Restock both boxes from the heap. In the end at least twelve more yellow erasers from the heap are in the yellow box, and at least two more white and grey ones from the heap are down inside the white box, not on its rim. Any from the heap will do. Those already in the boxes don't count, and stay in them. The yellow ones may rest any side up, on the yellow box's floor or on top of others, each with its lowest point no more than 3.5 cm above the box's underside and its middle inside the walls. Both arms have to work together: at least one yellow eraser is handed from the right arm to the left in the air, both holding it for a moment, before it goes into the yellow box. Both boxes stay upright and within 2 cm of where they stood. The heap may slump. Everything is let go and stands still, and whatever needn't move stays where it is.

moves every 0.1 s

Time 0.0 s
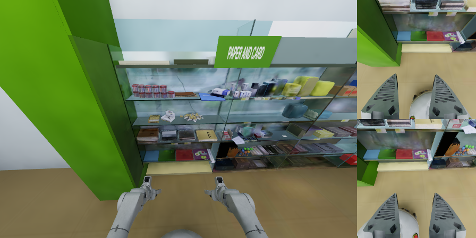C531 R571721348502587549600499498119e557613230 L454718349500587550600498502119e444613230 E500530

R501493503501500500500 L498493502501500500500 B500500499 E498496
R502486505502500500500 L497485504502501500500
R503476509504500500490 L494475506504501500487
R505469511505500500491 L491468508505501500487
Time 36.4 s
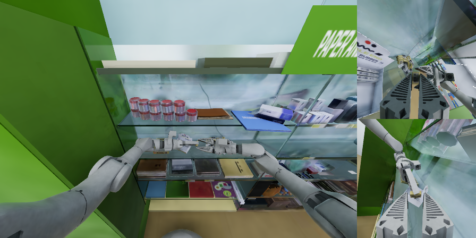C529 R534629392414526544529454584052e599592274 L533629395597513520522418446024e432576305 E500530

R531495490497503499500 L483498497
R538504497491508500496 L469499495501498502490
R542512504486512500500 L460499495503496503490
R545515508483515500494 L457506496506490507490
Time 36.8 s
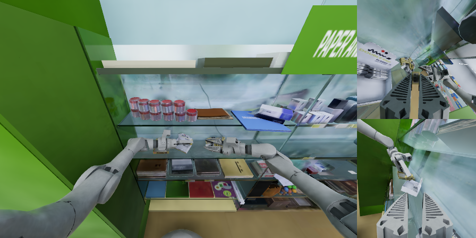C529 R549630393420532551540466585048e606590267 L520626396595515526527422444024e424581296 E500530

R547515509482516501500 L457511499509484511490
R547516508482517502494 L461515496510483514490
R547515508483517502500 L464518495509483515490e484526437
R544514507484516502494 L465515497508483515490
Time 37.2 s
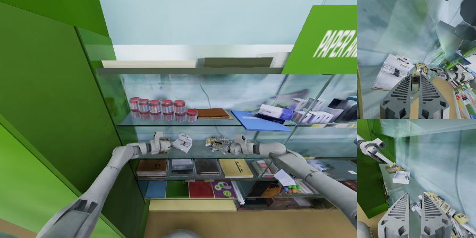C529 R568636398432543559561488579040e612586263 L503628398581527552556439444024e416593272 E500530

R543513508485516503500 L463513499508483516490
R536511507487514503500 L463512500507483518490
R530508506489512502500 L463512501505483518490
R522504506493509502500 L462511502503483519490
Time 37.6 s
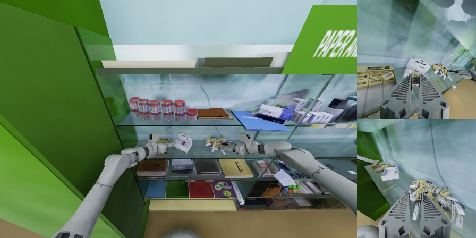C529 R582641401442552563575503567037e615584263 L486632400557539573582462457024e416598257 E500530

R517501506495507502500e498501504 L461511503501483519490
R509500503498504501500 L461509503499484519490
R502501501 L461510503498484519490
L466508503497487516490
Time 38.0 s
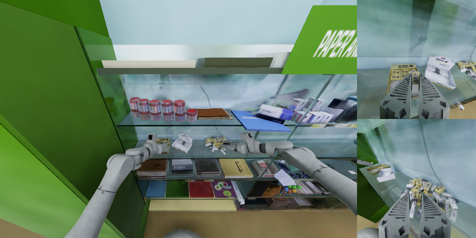C529 R585641402444553564578506563037e614584263 L469636402526551582597486478024e420601254 E500530

L471505503496489513490
L478503504497492510490
L486501503497494507490
L493501501498497504490
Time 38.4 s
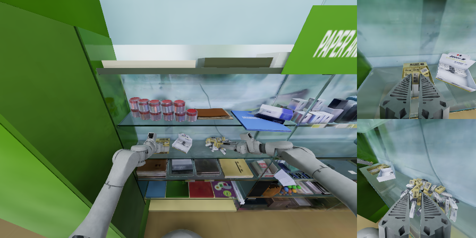C529 R585641402444553564578506563037e614584263 L461637403510557582599498489024e424602258 E500530

hold
hold
hold
R496503505501499499500 L499501502499503501490
R493507509502499498500 L500501506498506501490
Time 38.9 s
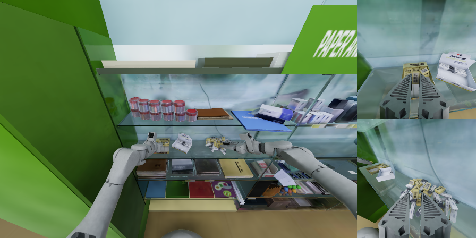C529 R584642403445553564577504563037e613584264 L461637404511558581599499487024e423601260 E500530

R489509512 L500501511496509501490
R489509513 L499501514495511501490
R490508512 L496499516496512501490
R491506511 L496499516496512502490
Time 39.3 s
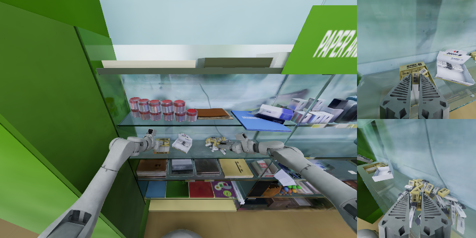C529 R581646407445553564577503563037e610586268 L462639408523563574596498472024e414593270 E500530

R494503506500500499478 L496499517496512502490
R498501503500500499478 L496497518496512502490e474462533
R499502500500499500491 L494502517496508503490e481466531
R499503499499499500495 L491507516496505504490
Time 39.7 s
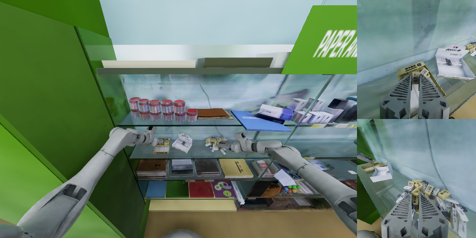C529 R580646409445553565577503563020e609587269 L462641413531569566591498459024e406582281 E500530

R499502499499500500495 L496509510497503502490
R499502498500500500495 L497508507
R500500500500500500505 L500500500 B500500500
R500500500 L500500500
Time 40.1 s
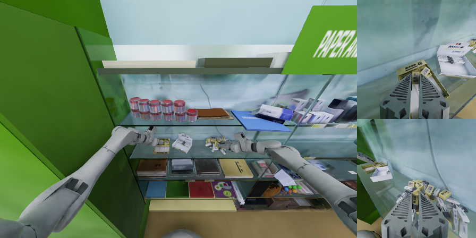C529 R580646409445553565577502563020e609587269 L462644415532571563590499456024e406579284 E500530

L500497498
hold
L501499499
hold
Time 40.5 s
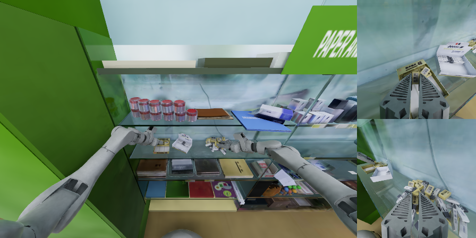C529 R580646409445553565577502563020e609587269 L462643414531571563590499456024e406579284 E500530

hold
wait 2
R501493498501500501500 L501500500499500500514
R502486496502500502500 L500500500499500500510
R500500500500500500500 L500500500500500500507
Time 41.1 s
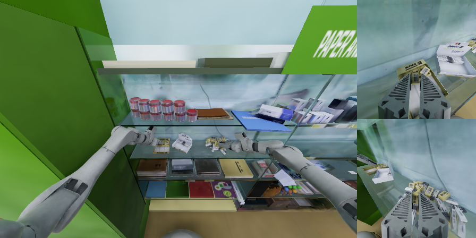C529 R580644408445552565577503563020e610586268 L462644414532571563590499456032e406579284 E500530

R500500500500500500500 L500500500
R500497501
R502496501
R502498500
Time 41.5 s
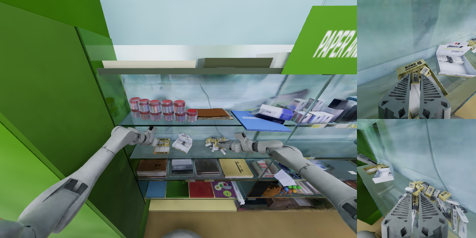C529 R580644408444552565577503564020e610586268 L462644414532571563590499456032e406579284 E500530

R502498500
R501498501
R501498502
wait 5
Le510510499
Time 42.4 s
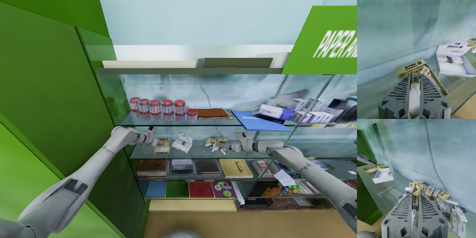C529 R580643408445552565577503563020e610586268 L461643414531571563590499457032e407580284 E500530

Le521521497
L506504496e529525496
L506503497e532525497
L506501497
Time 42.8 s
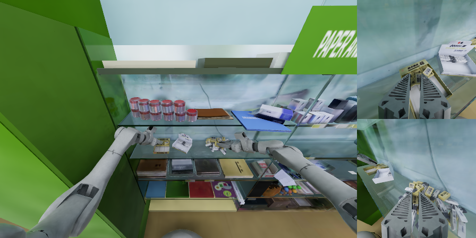C529 R580643408445552565577503563020e610586268 L460643415530571564590502456032e414587283 E500530

L509501495498500496500
L505501495498500497500
L502501497
L501501498
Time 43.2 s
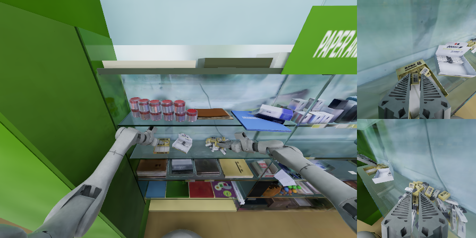C529 R580643408445552565577503563020e610586268 L463643414532571563590498456032e416588282 E500530

hold
L498500500
L498500501
hold
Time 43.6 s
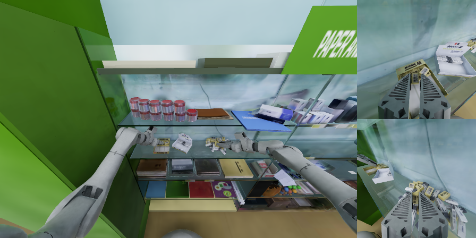C529 R580643408445552565577503563020e610586268 L463644414532571563590498456032e417589282 E500530

hold
hold
R500489496501502501500 L498496498501497500500
R500478492503504501500 L496492496503494499500
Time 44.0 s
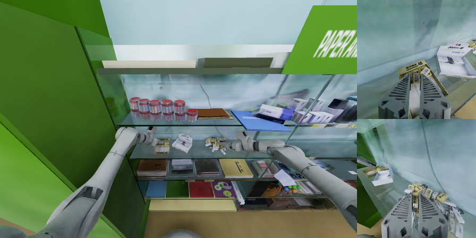C529 R580638409446549568579502562020e611587266 L461642414530570565591499459032e418591280 E500530

R485489487500509499500 L496489489505490498500
R471504485497515498500 L495488483507488497500
R459510481495517498500 L493489465508485496495
R454510480495518499500 L488491451509482497495
